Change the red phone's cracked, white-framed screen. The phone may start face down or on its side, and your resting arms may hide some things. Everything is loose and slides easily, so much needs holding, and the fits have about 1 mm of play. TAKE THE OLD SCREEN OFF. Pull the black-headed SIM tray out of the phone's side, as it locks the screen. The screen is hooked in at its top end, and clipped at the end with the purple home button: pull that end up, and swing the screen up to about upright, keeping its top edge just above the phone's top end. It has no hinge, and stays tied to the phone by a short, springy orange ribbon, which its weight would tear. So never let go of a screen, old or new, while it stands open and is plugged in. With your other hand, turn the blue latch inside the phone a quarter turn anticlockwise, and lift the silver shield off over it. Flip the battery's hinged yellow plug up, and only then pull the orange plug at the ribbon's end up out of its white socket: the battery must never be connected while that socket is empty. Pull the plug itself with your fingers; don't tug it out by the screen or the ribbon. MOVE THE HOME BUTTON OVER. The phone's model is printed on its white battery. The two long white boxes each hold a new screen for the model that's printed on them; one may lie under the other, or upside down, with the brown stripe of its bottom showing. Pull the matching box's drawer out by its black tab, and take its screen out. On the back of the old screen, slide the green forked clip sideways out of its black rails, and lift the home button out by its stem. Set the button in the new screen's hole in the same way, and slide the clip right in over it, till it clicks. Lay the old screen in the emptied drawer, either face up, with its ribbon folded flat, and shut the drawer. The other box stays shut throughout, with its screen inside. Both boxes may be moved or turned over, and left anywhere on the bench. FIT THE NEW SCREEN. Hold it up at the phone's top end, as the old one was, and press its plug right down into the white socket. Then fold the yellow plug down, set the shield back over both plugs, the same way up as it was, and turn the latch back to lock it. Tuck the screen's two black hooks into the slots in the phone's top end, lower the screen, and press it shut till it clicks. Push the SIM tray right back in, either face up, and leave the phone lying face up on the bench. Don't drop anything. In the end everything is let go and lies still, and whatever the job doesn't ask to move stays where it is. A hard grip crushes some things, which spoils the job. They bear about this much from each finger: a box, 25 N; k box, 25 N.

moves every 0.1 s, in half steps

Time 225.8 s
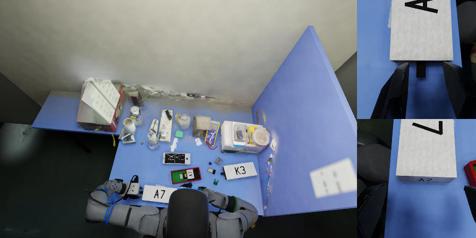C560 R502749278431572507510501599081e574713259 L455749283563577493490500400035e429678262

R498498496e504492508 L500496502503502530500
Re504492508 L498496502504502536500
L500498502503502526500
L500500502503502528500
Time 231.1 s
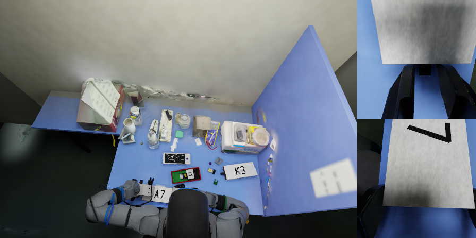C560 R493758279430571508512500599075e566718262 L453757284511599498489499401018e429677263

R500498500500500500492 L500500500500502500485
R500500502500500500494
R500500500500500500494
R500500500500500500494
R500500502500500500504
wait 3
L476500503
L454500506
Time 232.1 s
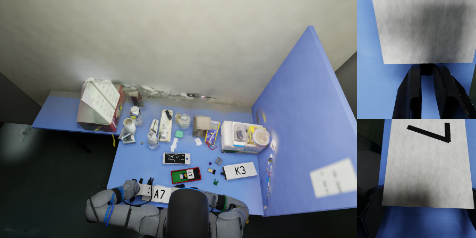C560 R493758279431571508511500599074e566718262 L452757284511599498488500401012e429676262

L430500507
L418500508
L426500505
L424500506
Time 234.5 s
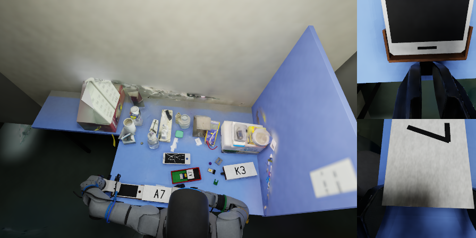C560 R493757279430571508511500599074e566718262 L413757289511599498486500401012e429684265

L494500498500496502490
L494500498
L494500498500498500504
L494500498500498500514
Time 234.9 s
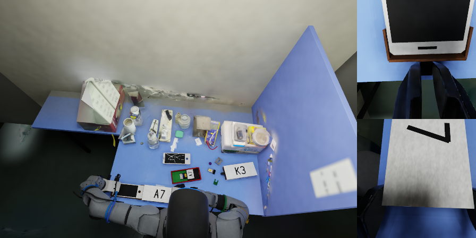C560 R493757279430571508511500599074e566718262 L412757289511599498488499401014e429684265

L496500498
L500498498500500500496
L500496502502500500488
L498496502500500500492
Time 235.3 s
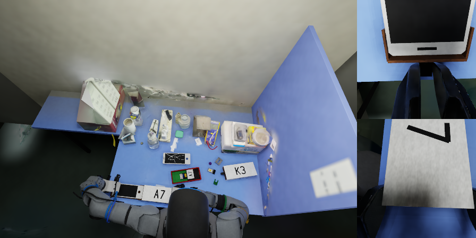C560 R493757279430571508511500599074e566718262 L412757289511599498488499401013e429684265

L496496502
L498496500
L502500502
L502500502502500500512
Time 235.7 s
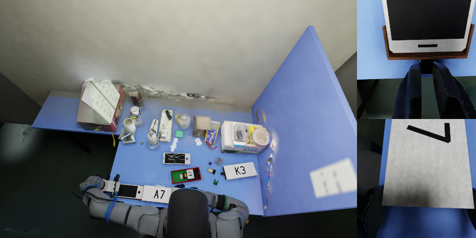C560 R493757279430571508511500599074e566718262 L412757288510599497488499401014e429684265

L502500502502500500512
L502500502500500500508
hold
hold
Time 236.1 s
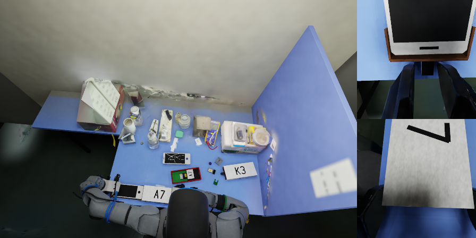C560 R493757279430571508511500599074e566718262 L412757289511599498488499401024e429683265

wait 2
L502472500
L508444500500500502500
L540446496502500508540
L572466495503502512540
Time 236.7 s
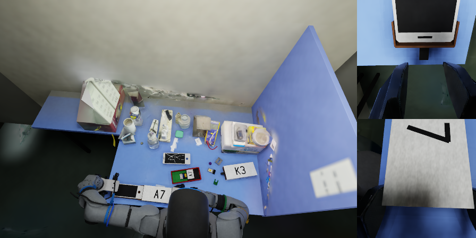C560 R493757279430571508511500599074e566718262 L413748288506600499490499400047e429675261

L578486492501504514540
L582494496501504514524
L576494498503502516512
L572492499503502516500
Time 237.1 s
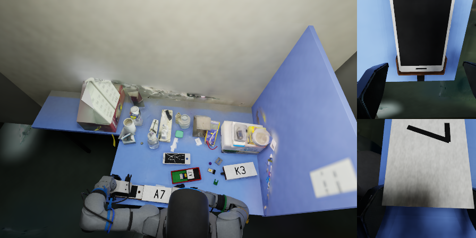C560 R493757279430571508511500599074e566718262 L426746286497600499490499401080e431667256

L552496500503502512500
L542498500502504510500
L536500500502504508500
L536498500502504508500
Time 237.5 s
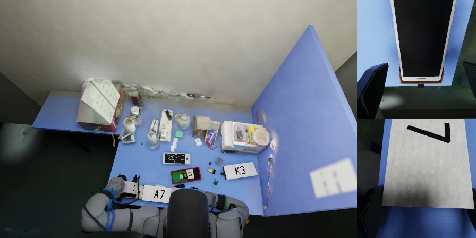C560 R493757279430571508511500599074e566718262 L432746286490600500490499401080e431666256

L532500500500502506500
L530500501
L528502503502504502500
L526500503502504504500
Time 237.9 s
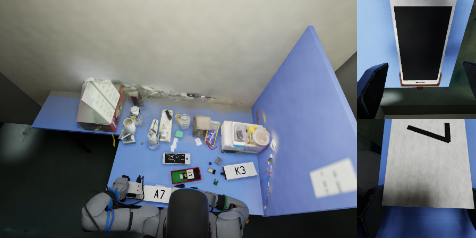C560 R493757279430571508511500599074e566718262 L436746285487599500491499400080e431667256

L526502503
L524500503
L518500501
L514500503
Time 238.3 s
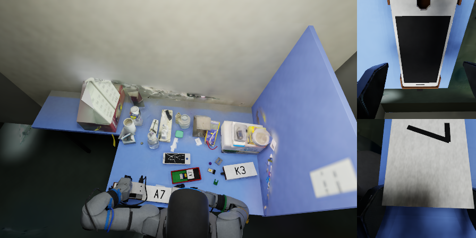C560 R493757279430571508511500599074e566718262 L438746285485599500491499400080e431668257

L512502503
L512502503
L512502503
L512500503
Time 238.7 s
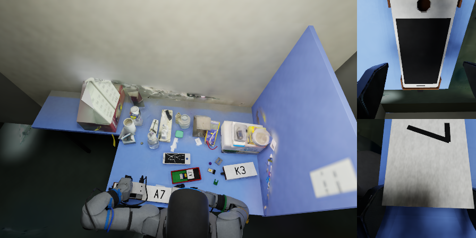C560 R493757279430571508511500599074e566718262 L438746285485599500490499400080e431668258

L508500502
L504500502
hold
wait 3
L498516500
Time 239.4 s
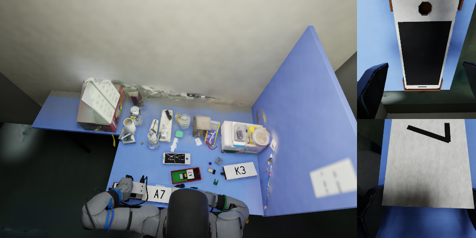C560 R493757279430571508511500599074e566718262 L439746286486599501489499401080e431669258

L496528500
L492534498
L488522497
L490518496
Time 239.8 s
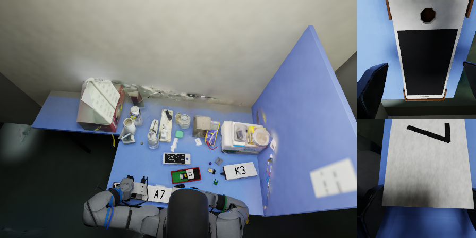C560 R493757279430571508511500599074e566718262 L439750286487599501488499401080e430672260

L492518496
L494520494
L492518494
L490518494
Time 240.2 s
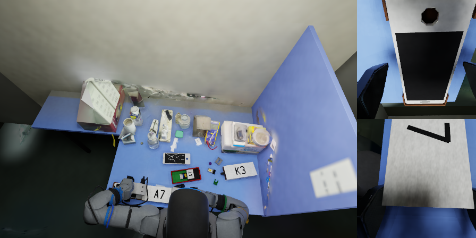C560 R493757279430571508511500599074e566718262 L439753286486599501488500401080e430674261

L492518496
L492514496
L496508494
L496504494
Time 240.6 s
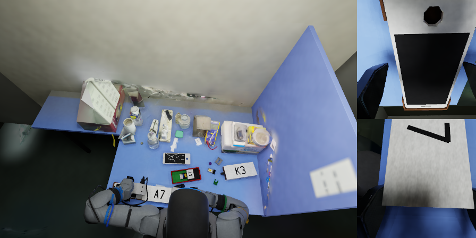C560 R493757279430571508511500599074e566718262 L438755287486599501489500401080e429675262

L498502494
L498502494
L498502494
L498502494
L498502496
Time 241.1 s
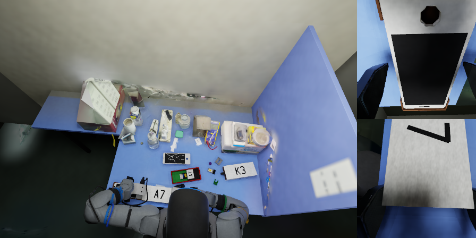C560 R493757279430571508511500599074e566718262 L438755286486599501489499401080e429676262

hold
hold
L500500500500500502472
L500500500500500502472
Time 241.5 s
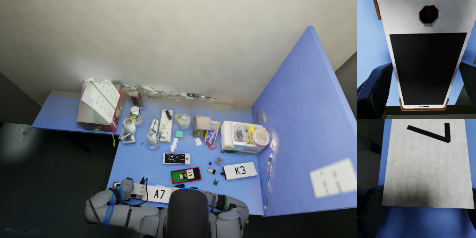C560 R493757279430571508511500599074e566718262 L438755286485599501489499401067e429676262

L500500500500500500484
L500500500500500500490
L500500500500500500490
L500500500500498500490
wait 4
R500500500500500500509 L500488500
L500476500500500496490
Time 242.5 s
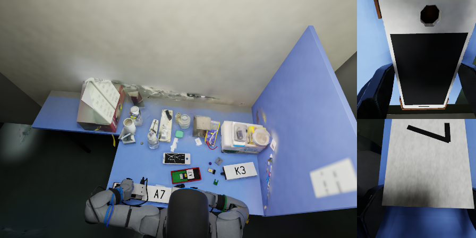C560 R493758279430571508511500599074e566718262 L437755286485599501489499401064e429675261

L500468502
R500500500500500500514 L506466506499500488490
R500500500500500500507 L512466505499500482490
R498498498500500502505 L512464505499500478490
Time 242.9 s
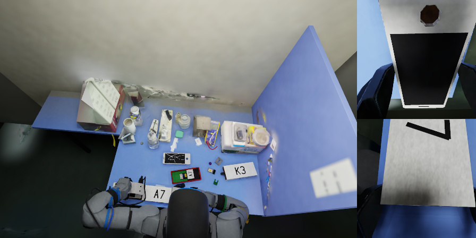C560 R494758279431572508512500599080e566718262 L438749286491600500489499401064e430670258

L510468508499500480490
R498496498 L513470511499502478490
L515470513499502474490
L515468517499500472490
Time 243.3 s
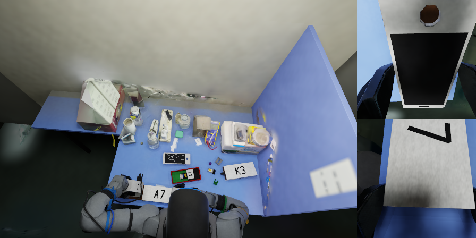C560 R493757279430571508512500599081e566718262 L440744287505600498489498401064e431666256

L513472515499500478490
R508492500 L509476518501500482490
R518484499 L505476522501500484490
R524478499 L505476526501498484490
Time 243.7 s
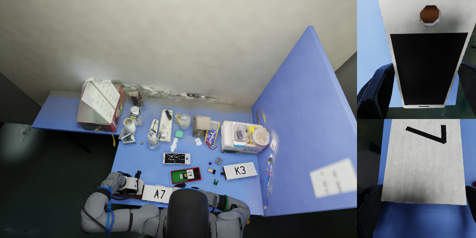C560 R495756279430571510512498599081e567717262 L441741289515599496489498401064e431666255

R524476497 L507476530501498484490
R522474495 L509478530501500484490
R524474495498500498500 L507478530503500484490
R520480497 L505480526503500488490
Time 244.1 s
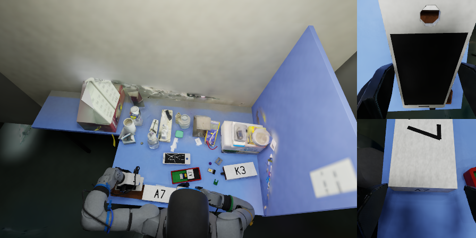C560 R499752279430571510512498599081e571715261 L443738292524597495489498401064e431668257

R520484503 L507480522503498488490
R523486511498500496500 L511482522503500488490
R525484515498500494500 L513482521503500486490
R525484517498500494500 L513482521503500486490
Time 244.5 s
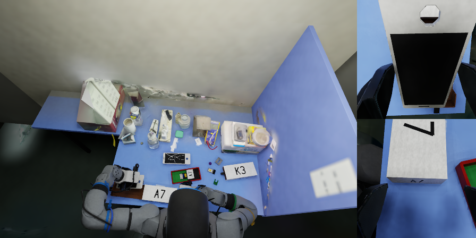C560 R503749281432573509512499599081e573712262 L444737294530595494489498401064e431669258

R527486517498502494500 L511480522503498486490
R527486519498502494500 L511480522505498486490
R527484519500500494500 L513480523505498486490
R523486517 L511482520505500488490
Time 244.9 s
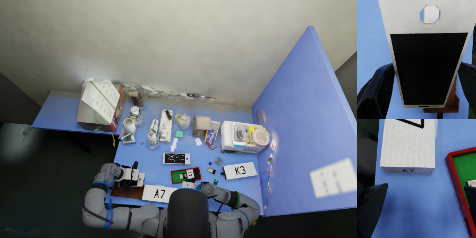C560 R507747284434575509513499599081e576709263 L446735296537593494489498401064e430670259

R523488517500502494460 L513484517505500488490
R523488521498502494460 L515484515505498488490
R527490525498502492460 L517484515505498486490
R527490527498502492475 L517484515503498486490
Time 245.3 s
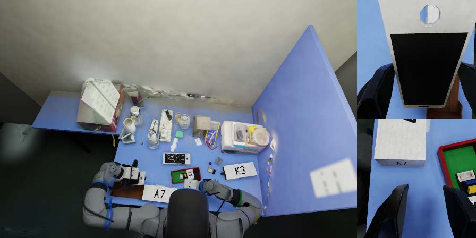C560 R511745287437577508512499599032e577706264 L448733297543590495490499401064e430671259

R529492527500504492487 L517484513503498484490
R529490527500504494500 L517484513503498484490
R529490529500504494500 L517484513505498486490
R525488527500502494500 L517486513505498488490
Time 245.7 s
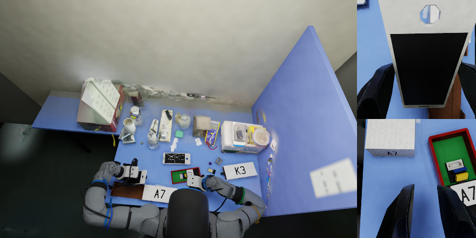C560 R515743290440579509513499599024e579703265 L450732298550587495490500400064e430671260

R525492527500502494500 L517486511503498488490
R527494529500504494500 L518486509503498486490
R529494531500504494500 L518484509503498484490
R530492533500504492500 L516484509505498484490
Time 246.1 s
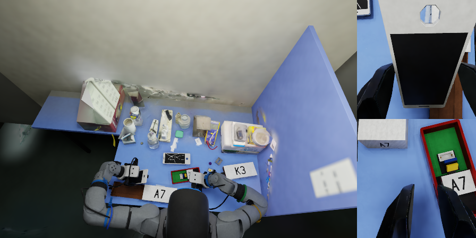C560 R519743293443581508514500599024e580700266 L453731298556583495491500400064e430672260

R530492535502504492500 L516486509505498486490
R530492535502504492500 L518486509505498486490
R532492535502504492500 L518488507503498486490
R530492533502504494500 L518488507503500486490
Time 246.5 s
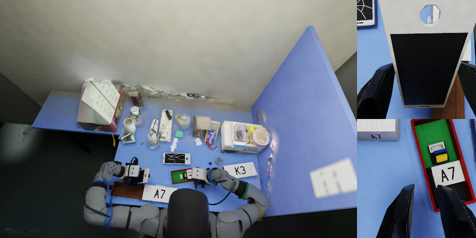C560 R523742297445583507514501599024e581697268 L456730299561579496492501400064e430672261

R532498533502504492500 L518488507503498486490
R532500533502504492500 L516488507503498486490
R534500536502504492500 L518488507501498486490
R536500536502504492500 L518486507503498486490
